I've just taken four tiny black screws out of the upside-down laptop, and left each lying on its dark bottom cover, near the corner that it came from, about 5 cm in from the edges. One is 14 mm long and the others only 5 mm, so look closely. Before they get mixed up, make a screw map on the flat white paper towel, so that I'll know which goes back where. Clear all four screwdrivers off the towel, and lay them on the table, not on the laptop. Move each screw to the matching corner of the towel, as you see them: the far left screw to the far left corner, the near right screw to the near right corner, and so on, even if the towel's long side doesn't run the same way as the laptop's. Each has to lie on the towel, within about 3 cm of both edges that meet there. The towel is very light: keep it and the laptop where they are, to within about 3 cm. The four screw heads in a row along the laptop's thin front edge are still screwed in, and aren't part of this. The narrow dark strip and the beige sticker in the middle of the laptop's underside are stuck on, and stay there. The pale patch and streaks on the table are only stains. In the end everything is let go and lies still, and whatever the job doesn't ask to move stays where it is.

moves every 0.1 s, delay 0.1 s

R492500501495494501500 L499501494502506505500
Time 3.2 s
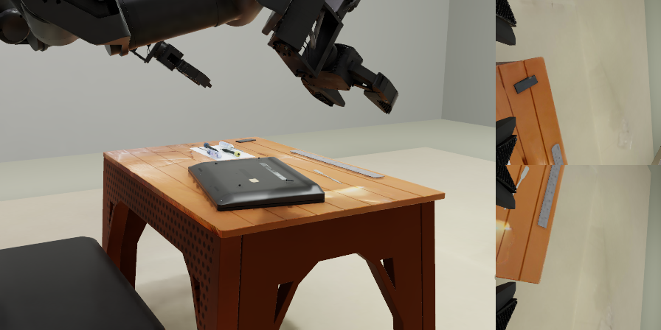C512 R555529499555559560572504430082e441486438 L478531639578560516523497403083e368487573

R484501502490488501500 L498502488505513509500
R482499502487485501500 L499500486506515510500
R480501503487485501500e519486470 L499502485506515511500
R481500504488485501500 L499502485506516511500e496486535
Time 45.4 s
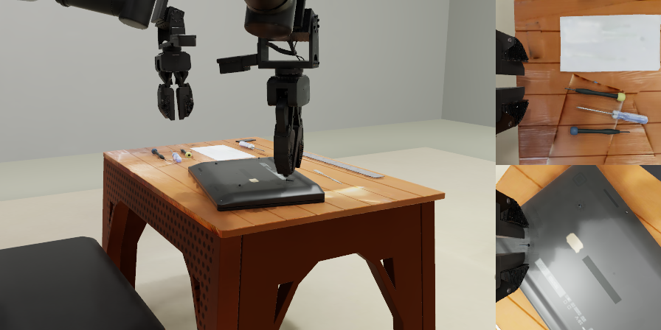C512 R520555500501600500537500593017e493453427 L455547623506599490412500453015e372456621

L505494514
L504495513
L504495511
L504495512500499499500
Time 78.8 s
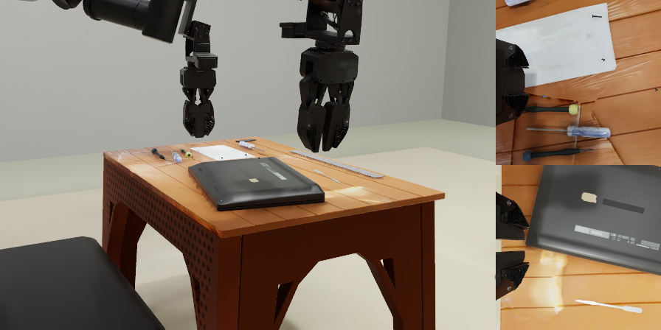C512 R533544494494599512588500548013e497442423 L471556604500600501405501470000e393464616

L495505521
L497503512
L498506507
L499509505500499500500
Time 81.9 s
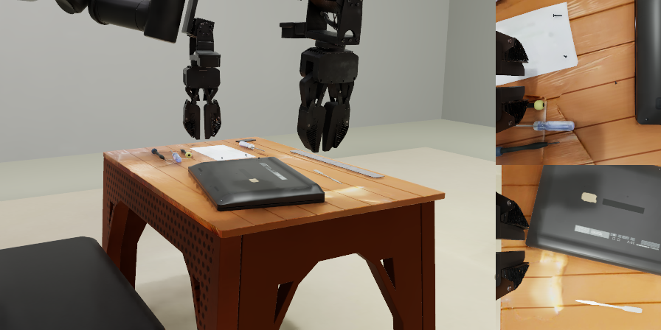C512 R533544494494599512588500548013e497442423 L474555588500600500403500474013e399467611

L508496468500503500500
L508495468500503500500
L508495468501503500500
L508497469501503500500
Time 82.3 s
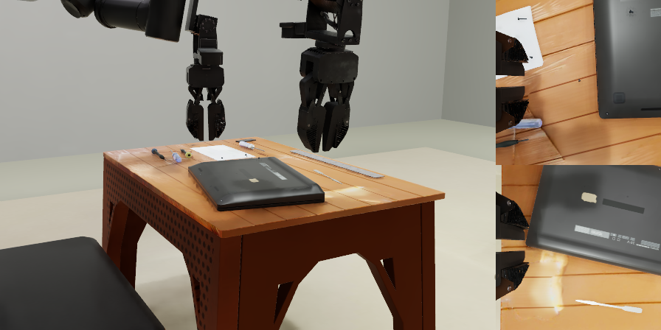C512 R533544494494599512588500548013e497442423 L477553575500600500402500478013e405470606

L508498469500503500500
L505499483
L504505487500502500500
L504510488
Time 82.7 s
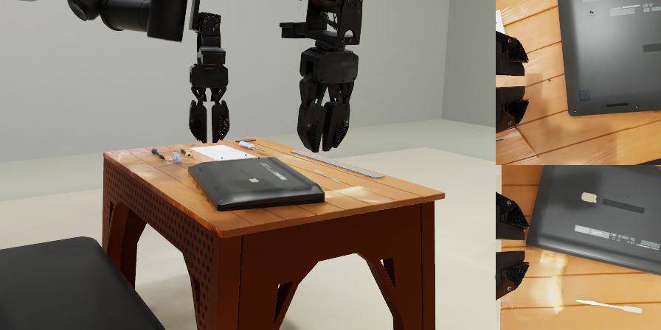C512 R533544494494599512588500548013e497442423 L480553565500600500402500481013e410472600

L503511484500502500500
L501506491
L500507497
L500510499
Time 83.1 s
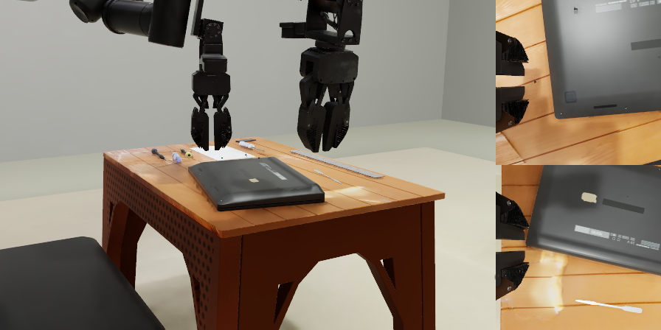C512 R533544494494599512588500548013e497442423 L481556560500600500401500483013e412473597

L499511498
L500508499500501500500
L500507499
L500507499
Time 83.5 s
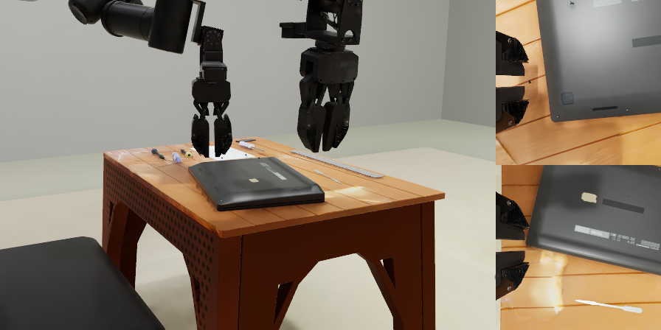C512 R533544494494599512588500548013e497442423 L482560560500600500401500484013e412474595

L500507499
L500506499
L500503500
hold
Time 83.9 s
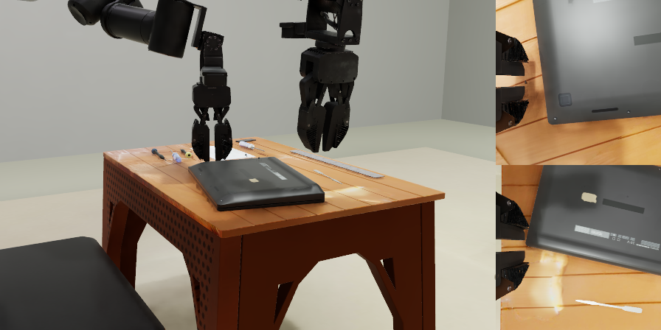C512 R533544494494599512588500548013e497442423 L482563560500600500401500484013e412475594

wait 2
L500502500
L499505500
L499505500
L499504500
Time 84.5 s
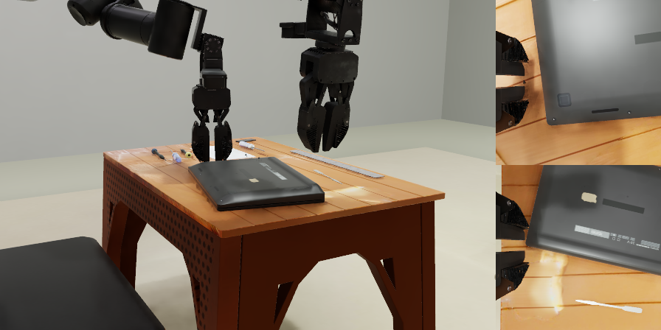C512 R533544494494599512588500548013e497442423 L481564560500600500401500484013e412475594

L500503500
L500503500
L500503500
L500502500
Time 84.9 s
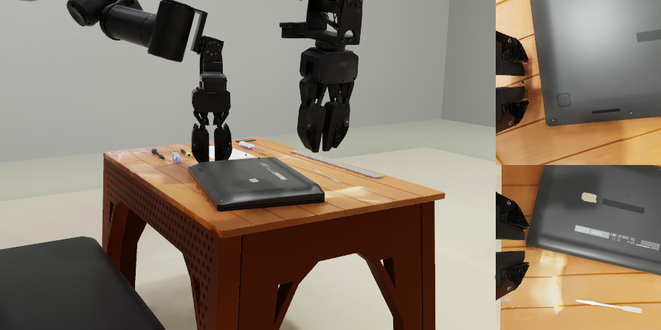C512 R533544494494599512588500548013e497442423 L481565560500600500401500484013e412476593

L500502499
L500502499
L500500500
hold
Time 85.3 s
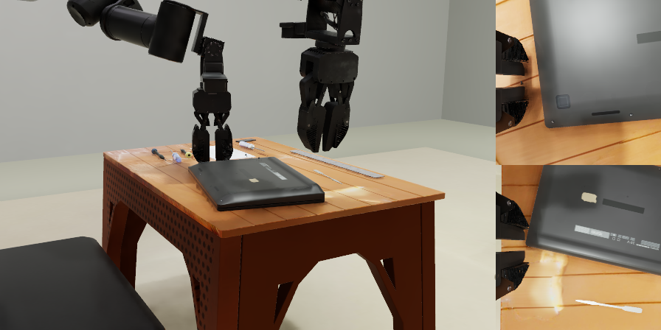C512 R533544494494599512588500548013e497442423 L482566560500600500401500484014e412476593

L500499500
L499498500
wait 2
L500500502
L500500502
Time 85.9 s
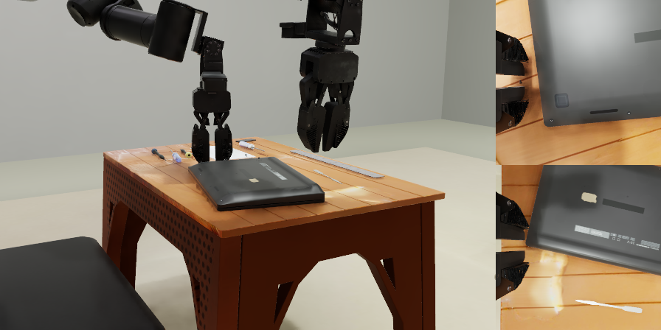C512 R533544494494599512588500548013e497442423 L482565559500600500401500484014e412476593

L500500502500500500495
L500500502500500500495
L500500500500500500492
L501499499500500500494
L501499499500500500495
